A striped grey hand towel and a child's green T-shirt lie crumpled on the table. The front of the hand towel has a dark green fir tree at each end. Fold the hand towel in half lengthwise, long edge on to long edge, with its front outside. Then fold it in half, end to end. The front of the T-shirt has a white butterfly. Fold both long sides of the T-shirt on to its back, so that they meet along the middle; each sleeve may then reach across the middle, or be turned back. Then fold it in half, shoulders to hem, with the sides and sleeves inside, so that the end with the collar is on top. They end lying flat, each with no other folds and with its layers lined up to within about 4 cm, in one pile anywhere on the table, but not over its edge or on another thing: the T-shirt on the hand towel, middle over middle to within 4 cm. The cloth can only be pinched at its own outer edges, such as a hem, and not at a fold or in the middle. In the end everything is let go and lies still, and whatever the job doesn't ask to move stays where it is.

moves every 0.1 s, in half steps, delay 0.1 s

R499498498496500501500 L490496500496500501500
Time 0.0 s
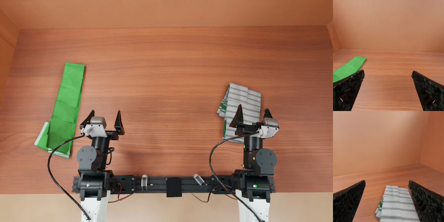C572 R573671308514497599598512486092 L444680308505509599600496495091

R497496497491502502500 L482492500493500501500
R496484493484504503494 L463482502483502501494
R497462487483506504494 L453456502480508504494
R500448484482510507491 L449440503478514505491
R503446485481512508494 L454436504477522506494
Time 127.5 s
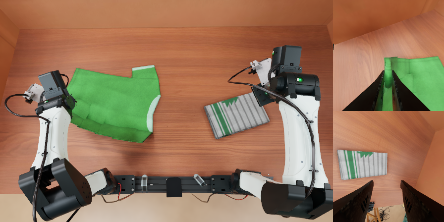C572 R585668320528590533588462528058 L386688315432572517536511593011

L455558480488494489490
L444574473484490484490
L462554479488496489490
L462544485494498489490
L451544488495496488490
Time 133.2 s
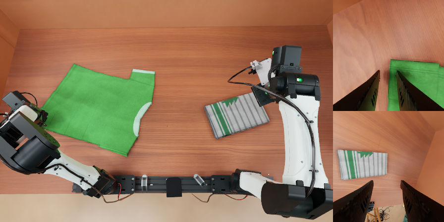C572 R585668320528590533588462528058 L355721305452588499528517595037

L522400511508502501505
L531386516515500503500
L537382524521498506500
L553404524523498502500
L567434515522498498500
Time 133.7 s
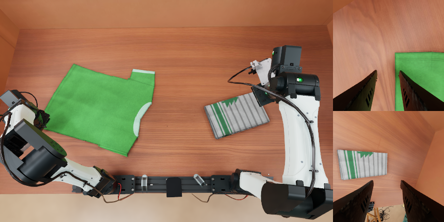C572 R585668320528590533588462528058 L365710301459591496529517594041

L576458505518496493500
L584472498515496490500
L584474498516496492500
L584474498516496492500
L586474497517494489505
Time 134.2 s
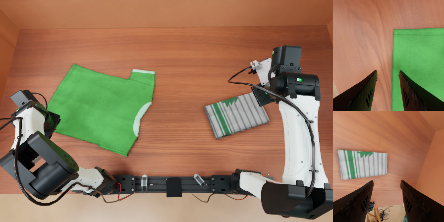C572 R585668320528590533588462528058 L382709297468595498529512595041

L586476497517494489505
L580478496517494489500
L558478504516496494500
L548480505515496496500
L545482504512496495500
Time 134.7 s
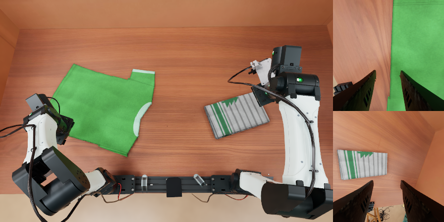C572 R585668320528590533588462528058 L396709294475597500528507596045

L545482504512496495500
L538480505513496497500
L532480507513496497500
L526480507512498498500
L525482508512498498500
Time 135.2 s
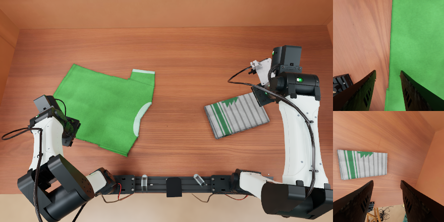C572 R585668320528590533588462528058 L403709292479598501526505596045

L524482507510500500500
L522482508510500500500
L522482508510500500500
L519482508510498500500
L513482510510498500500
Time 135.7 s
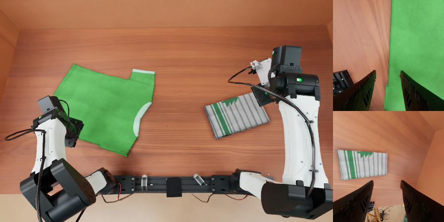C572 R585668320528590533588462528058 L406709291481598501526504596045

L509482511508500501500
L506482511508500501500
L506482511508500501500
L506482511510500502500
L505484512510500502500
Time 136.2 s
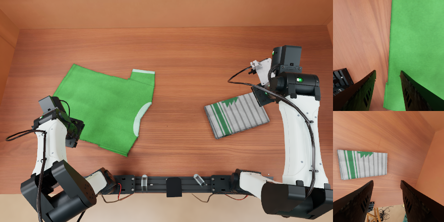C572 R585668320528590533588462528058 L407708291481598503526502597045

L502490509506500501500
L501496504
L500498503
L498496504
L498496504
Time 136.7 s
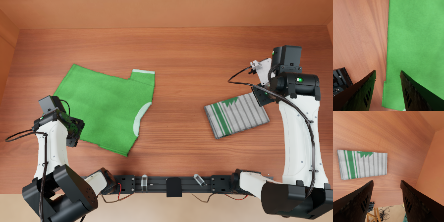C572 R585668320528590533588462528058 L407707292481598505525500597045

L497498503
L497496503
L497498503
L497496503
L497496503
L497496503
L497498503
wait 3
L509508498
L517518496500502500500
L530540489
L536556481498502501500
L535556474
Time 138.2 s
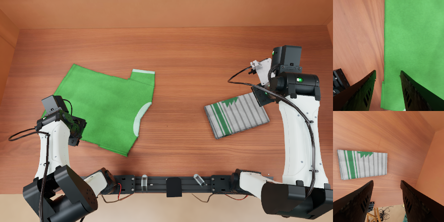C572 R585668320528590533588462528058 L410710293481598507528499596045

L527550476
L518544480
L515542477
L514540476494498499500
L511538475493498501500
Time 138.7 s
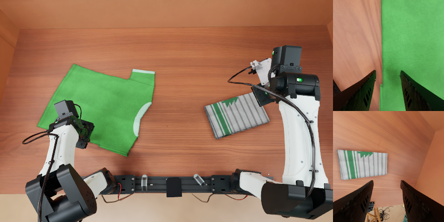C572 R585668320528590533588462528058 L413716292481598508528497596045

L511534478493498501500
L509536477492498499500
L508538475492498499500
L507538476492498499500
L508534475492498499500
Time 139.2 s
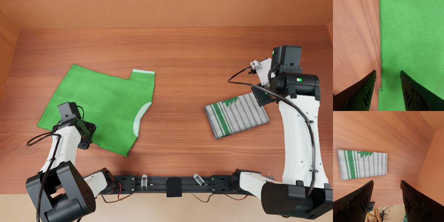C572 R585668320528590533588462528058 L414719292481598509529497596045

L507526476492498499500
L507522476492498499500
L507522476492498499500
L507522476493498501500
L507520476493498501500
L505514481493498501500
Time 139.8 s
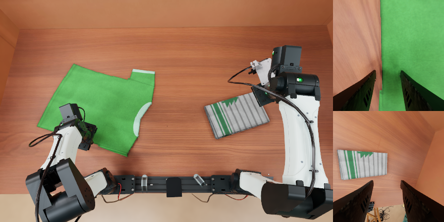C572 R585668320528590533588462528058 L415722291481598507528498596045

L501508492
L501504494
L500502497
hold
hold
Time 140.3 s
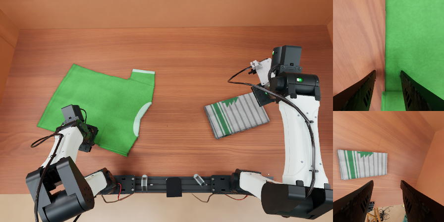C572 R585668320528590533588462528058 L415723290481598505528500596045

L499502498500500500460
L499500498500500500460
L500502497499500498477
L504500502500500497489
L504500502500500497489
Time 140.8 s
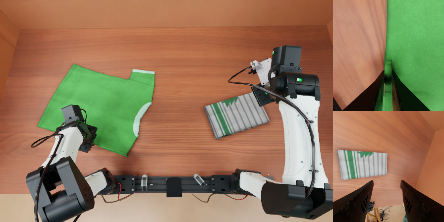C572 R585668320528590533588462528058 L414723289480598505527501596011

L504500502500500497489
L504500502
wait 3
L501492502501500502490
L500484503
L501464507499502508490
L497444513500504513490
L491420530502504522490
L485404538503504529490
L484400544500504531490
